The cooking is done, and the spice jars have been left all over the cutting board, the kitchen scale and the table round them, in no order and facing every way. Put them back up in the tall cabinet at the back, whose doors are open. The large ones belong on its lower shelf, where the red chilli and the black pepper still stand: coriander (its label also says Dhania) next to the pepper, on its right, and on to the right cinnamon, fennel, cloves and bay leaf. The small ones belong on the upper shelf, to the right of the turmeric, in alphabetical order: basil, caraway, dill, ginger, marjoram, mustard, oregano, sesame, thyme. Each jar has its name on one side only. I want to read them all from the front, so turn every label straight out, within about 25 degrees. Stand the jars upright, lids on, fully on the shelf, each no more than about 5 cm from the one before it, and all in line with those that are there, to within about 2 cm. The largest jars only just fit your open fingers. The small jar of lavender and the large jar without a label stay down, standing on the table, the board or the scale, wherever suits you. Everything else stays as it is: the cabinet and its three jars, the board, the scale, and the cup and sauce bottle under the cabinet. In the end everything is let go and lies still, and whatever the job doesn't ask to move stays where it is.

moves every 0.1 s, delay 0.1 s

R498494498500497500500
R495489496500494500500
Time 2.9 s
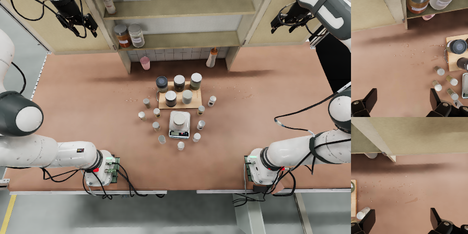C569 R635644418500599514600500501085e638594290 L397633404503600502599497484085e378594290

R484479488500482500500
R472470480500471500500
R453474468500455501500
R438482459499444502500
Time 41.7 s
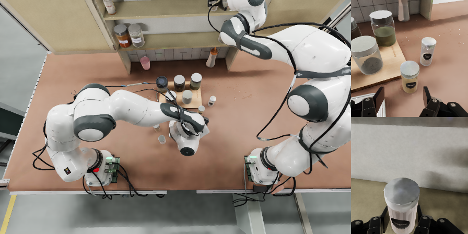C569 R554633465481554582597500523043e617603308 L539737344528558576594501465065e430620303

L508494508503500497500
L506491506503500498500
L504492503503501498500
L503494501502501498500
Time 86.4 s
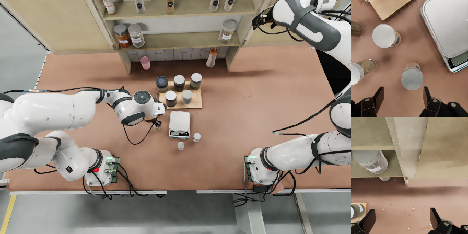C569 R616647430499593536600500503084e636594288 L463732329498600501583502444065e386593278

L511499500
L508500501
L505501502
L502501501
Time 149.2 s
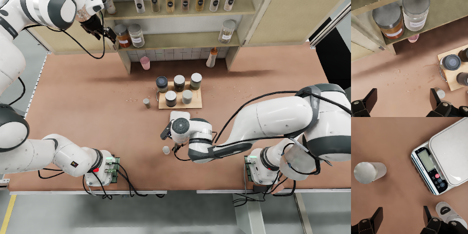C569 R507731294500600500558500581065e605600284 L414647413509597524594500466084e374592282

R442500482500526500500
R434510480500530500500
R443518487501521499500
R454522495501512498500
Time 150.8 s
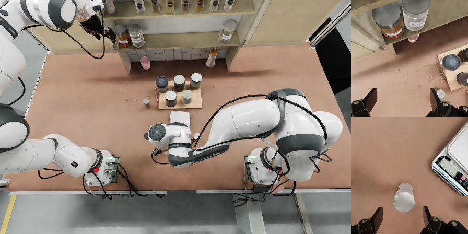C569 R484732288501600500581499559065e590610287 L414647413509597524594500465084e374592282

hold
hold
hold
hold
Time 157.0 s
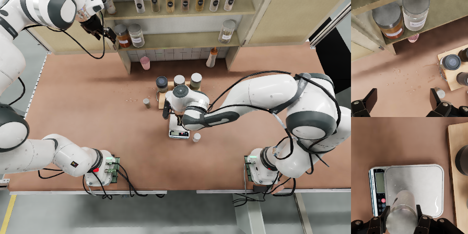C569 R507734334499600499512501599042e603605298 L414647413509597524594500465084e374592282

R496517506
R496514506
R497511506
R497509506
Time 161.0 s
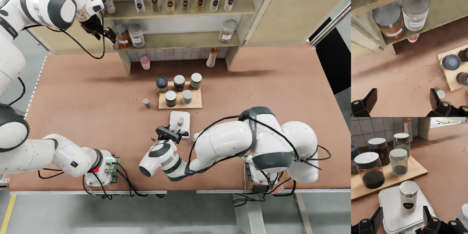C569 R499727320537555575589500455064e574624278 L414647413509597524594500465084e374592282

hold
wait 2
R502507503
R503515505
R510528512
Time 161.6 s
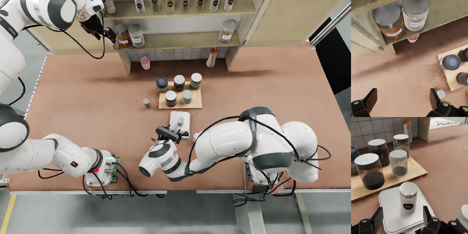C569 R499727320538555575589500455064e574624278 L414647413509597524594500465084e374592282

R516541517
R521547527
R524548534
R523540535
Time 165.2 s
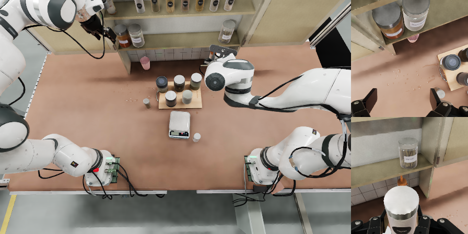C569 R562666400525556579595501469043e635592277 L414647413509597524594500465084e374592282

R543437553501488498490
R541435555501488498490
R540434557502488498490
R540433558501488499490
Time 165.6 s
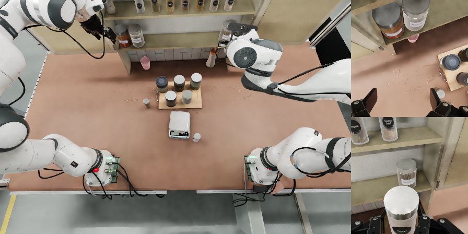C569 R577651415515556582598501481043e643592274 L414647413509597524594500465084e374592282

R539435558500488499490
R534439554500488499490
R530444550501489499490
R519456540501491499490
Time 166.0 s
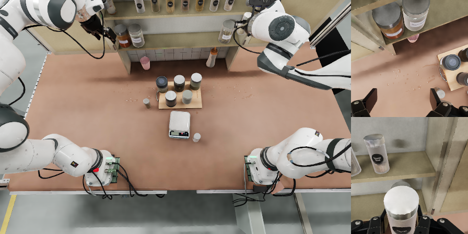C569 R590635430504556583600501494043e647593275 L414647413509597524594500465084e374592282

R509467533500494499490
R499478523500496499490
R492484517
R490487514
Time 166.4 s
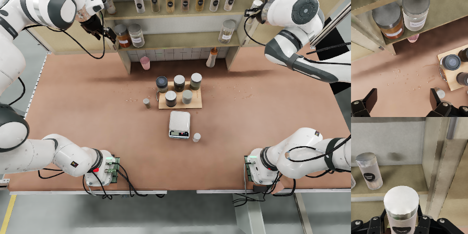C569 R596628436499555583600501500043e648593277 L414647413509597524594500465084e374592282

R491487512
R493487512
R495487511
R498489509
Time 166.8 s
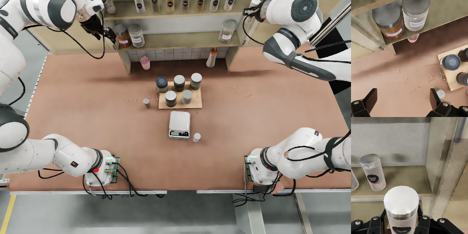C569 R594627437498556583600501502043e646593278 L414647413509597524594500465084e374592282

R500493505
R502497501
R502500498
R502501497
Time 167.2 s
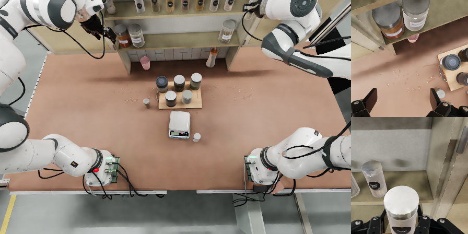C569 R594624440499555584600500502043e645593280 L414647413509597524594500465084e374592282

R501501497
R501500497
R501500497
R501500497
R501500497
R501500497
R501500497
R500500508
R500500518
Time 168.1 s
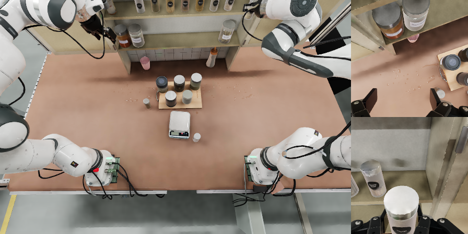C569 R594624440499555583600500501043e644593280 L414647413509597524594500465084e374592282

R499501537
R497501555
R495502568
R493503576503501497490
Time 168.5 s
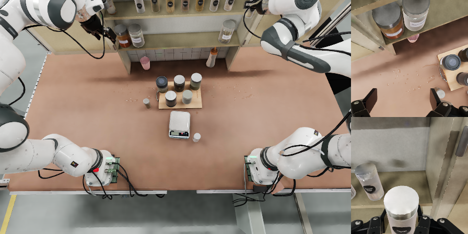C569 R596625446496558582600503502043e641593284 L414647413509597524594500465084e374592282

R493504571504501497490
R494504563504502497490
R497506548505502497490
R500507535504502497490
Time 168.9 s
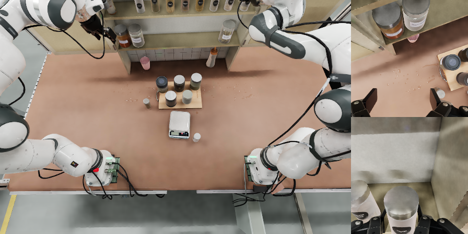C569 R593627461497558581600502503043e629596296 L414647413509597524594500465084e374592282

R501507521504501498490
R502507512503501499490
R503504509
R503503508
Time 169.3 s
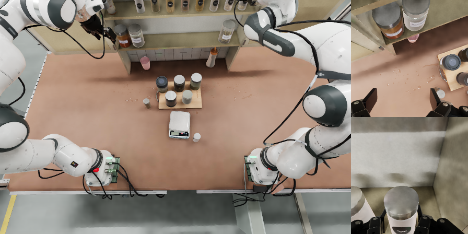C569 R593630466498557582600500502043e625598300 L414647413509597524594500465084e374592282

R503503508
R503503508
R504503508
R504503508
R503503507
R502504505
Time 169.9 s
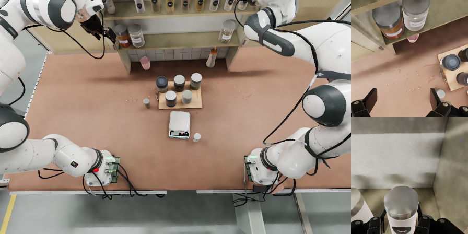C569 R593630466498556583600500502043e625598301 L414647413509597524594500465084e374592282

R501502503
hold
hold
hold
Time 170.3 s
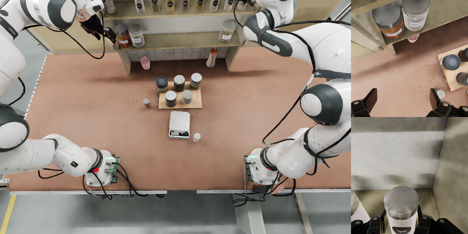C569 R594631468499555583600500501043e624599302 L414647413509597524594500465084e374592282

hold
hold
hold
hold
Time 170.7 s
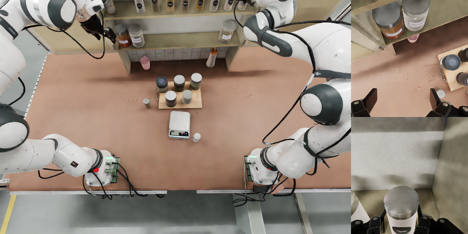C569 R594631468499555583600500501043e624599302 L414647413509597524594500465084e374592282

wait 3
R500500497500500500522
R501501495500500500522
R502501492499500500522
R502501488499499500516
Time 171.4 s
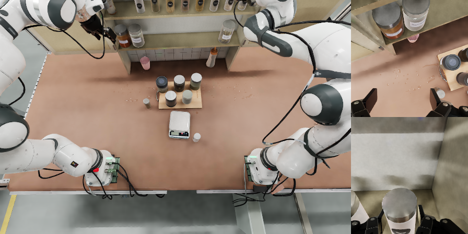C569 R594630468500555584600499501055e625599301 L414647413509597524594500465084e374592282

R502502481
R502504474
R501505459
R500505446497499502500
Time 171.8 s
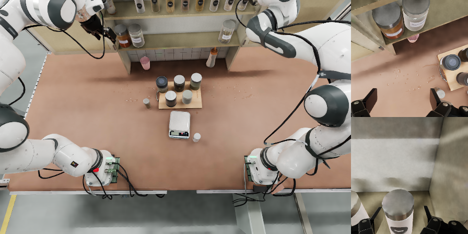C569 R595627466501553585600498500065e627598299 L414647413509597524594500465084e374592282

R499507441496499502500
R498510441495498503500
R490524449489492502500
R482537459484487501500
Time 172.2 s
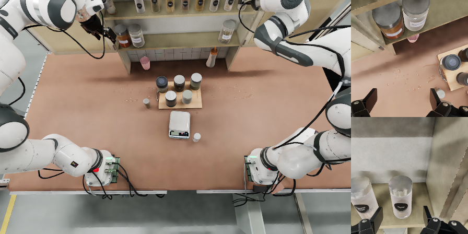C569 R595625453500553585600499500065e635594290 L414647413509597524594500465084e374592282

R470557464478479498500
R461570467475474497500
R457578466474471495500
R456580466474471493500
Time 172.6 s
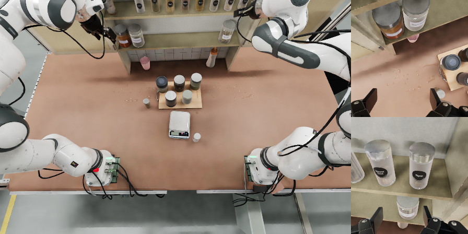C569 R587638443486569571598499519065e638594287 L414647413509597524594500465084e374592282

R455581468476471491520
R455580470477471490520
R455578473479472489520
R455576477480472488507
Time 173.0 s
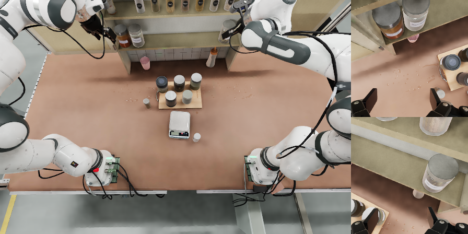C569 R575661431476586546588499547081e632595291 L414647413509597524594500465084e374592282

R454575479482472486500
R453575480483472486500
R453576481484472485500
R455577482485472485500
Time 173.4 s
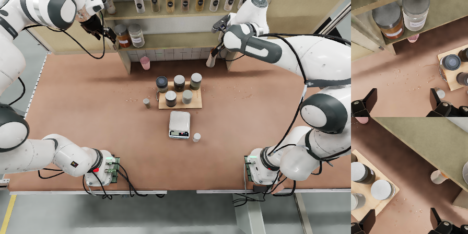C569 R563683422481596522571498570084e619599298 L414647413509597524594500465084e374592282

R458578484486472485500
R459578484487471486500
R464572488490474489500
R470565491493476492500
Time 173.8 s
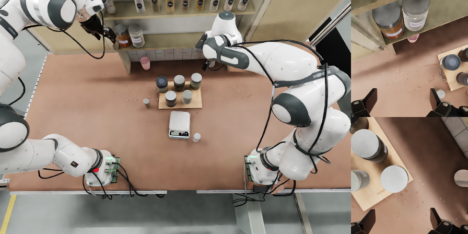C569 R551706415495600506549498587084e605608307 L414647413509597524594500465084e374592282

R480548495495482495500
R488534498497487498500
R494517501498492500500
R497507503499495501500
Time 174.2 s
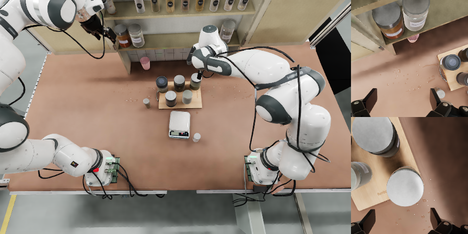C569 R545721412501600501534499594084e597615311 L414647413509597524594500465084e374592282

R498502503499497502500
R498502502499497502500
R497503500499497502500
R497504499499497501500
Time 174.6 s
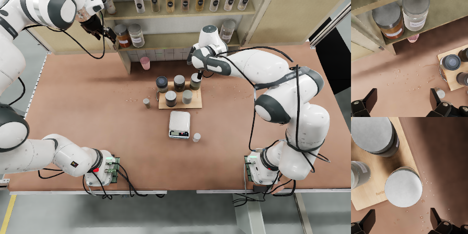C569 R546721413501600501533499594084e597616312 L414647413509597524594500465084e374592282

R496504499
R496504499
R497504499
R497503500
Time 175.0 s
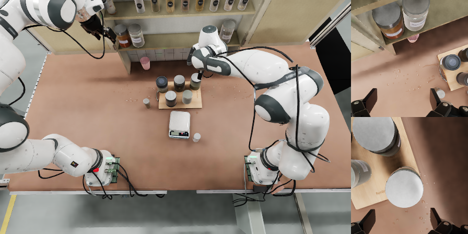C569 R545722413501600500531499595084e597616312 L414647413509597524594500465084e374592282

R498501501
hold
hold
hold
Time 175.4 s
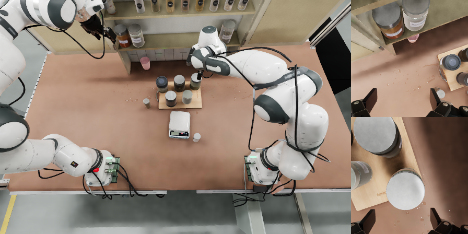C569 R544722413500600500531500595084e596617312 L414647413509597524594500465084e374592282

hold
hold
hold
hold
hold
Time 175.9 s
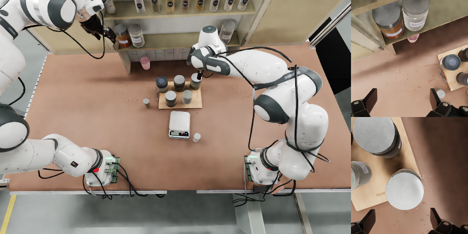C569 R545722413500600500531500595084e596617313 L414647413509597524594500465084e374592282

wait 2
R499509500
R499517501
R498531501
R496541502
R492542504
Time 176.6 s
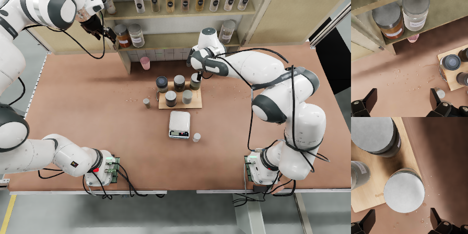C569 R545727414501600499531500595084e595619314 L414647413509597524594500465084e374592282

R487539504
R482526506
R479515509
R480505509
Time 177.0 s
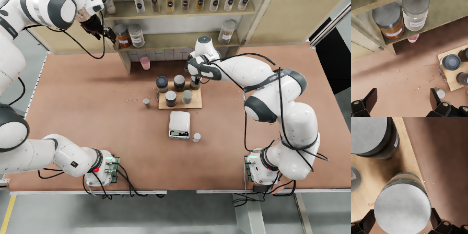C569 R542738414502600500530500595084e591624316 L414647413509597524594500465084e374592282

R483501507
R489499503
R493499500
R496499499499502501470
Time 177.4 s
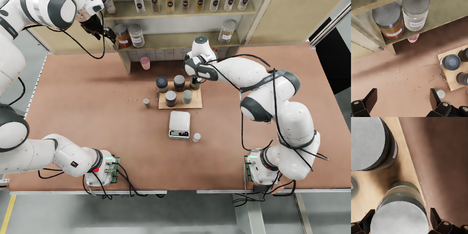C569 R538739417501600501529499596084e589627318 L414647413509597524594500465084e374592282

R497500498498503501470
R498499498498503501470
R498498498498503501476
R501489496499502501476
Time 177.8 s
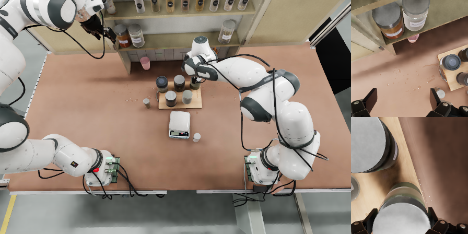C569 R537739417501600501529499596078e589628318 L414647413509597524594500465084e374592282

R503481494499502501476
R505467494499509501490
R507453493499516501490
R515452492499537501490
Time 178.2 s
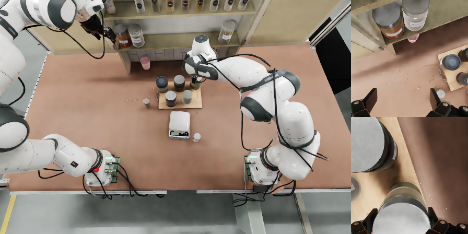C569 R538737417501600500532500595078e590627318 L414647413509597524594500465084e374592282

R522457489500553500490
R529469488500565500490
R535480486499569500490
R538489487499571501490
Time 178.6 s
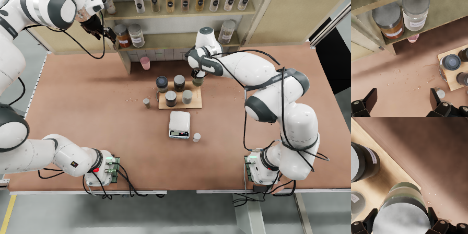C569 R543727418501600501575499567078e592622315 L414647413509597524594500465084e374592282

R540492488499572501490
R541495489500573502490
R540497490500573502490
R539501489501573502490
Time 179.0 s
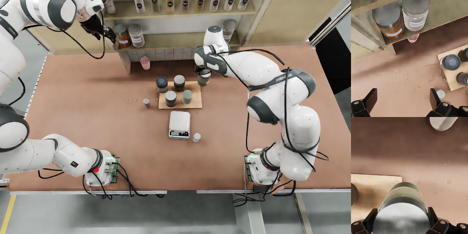C569 R555727418502600500600498499078e593620313 L414647413509597524594500465084e374592282

R539505489501572502490
R535510488501566502490
R530514488501559502490
R522514488500545502490
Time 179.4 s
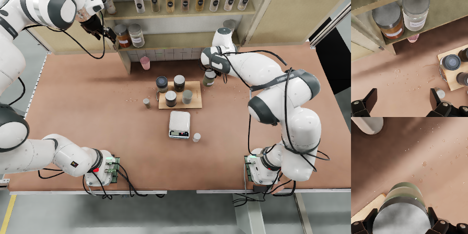C569 R566730418502600500575499434078e593618311 L414647413509597524594500465084e374592282

R515513489500533501490
R508507491501520501490
R504502494501512501490
R502499495502507500490
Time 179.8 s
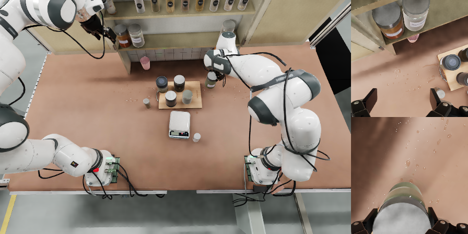C569 R570735416501600499551499414078e593618311 L414647413509597524594500465084e374592282

R502497495501505500490
R502497495501504500490
R503498495501503500490
R503498495
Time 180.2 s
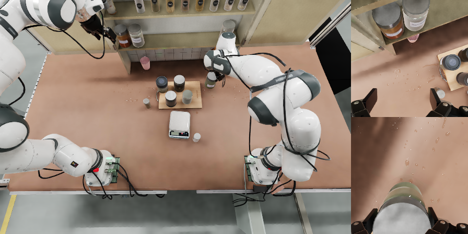C569 R570735416501600499548499412078e593618310 L414647413509597524594500465084e374592282

R502497495
R500496496
R499495497
R500496498
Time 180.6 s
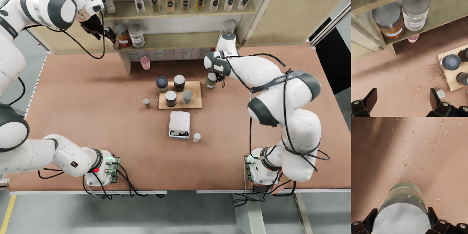C569 R571735416501600500547499412078e593618310 L414647413509597524594500465084e374592282

R500497499
hold
hold
hold
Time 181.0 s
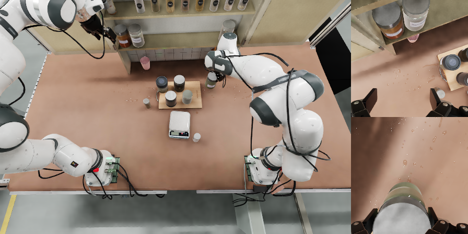C569 R570734415500600500546500411078e594617309 L414647413509597524594500465084e374592282

hold
hold
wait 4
R501501501
hold
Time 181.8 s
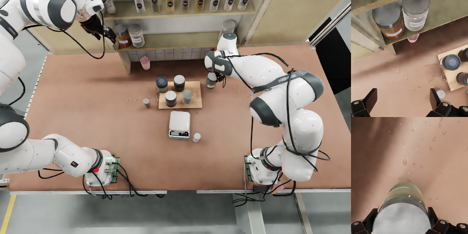C569 R570734415500600500547500412078e594617309 L414647413509597524594500465084e374592282

R502507504
R503513506
R503519507
R502522508
R500521507
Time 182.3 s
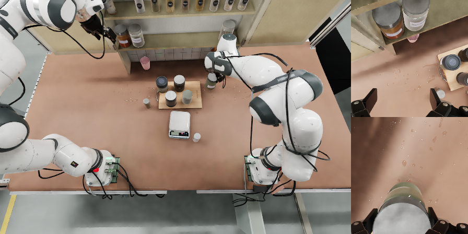C569 R571736415501600499547499412078e593617310 L414647413509597524594500465084e374592282

R498518507
R496514506
R496511506
R496509506
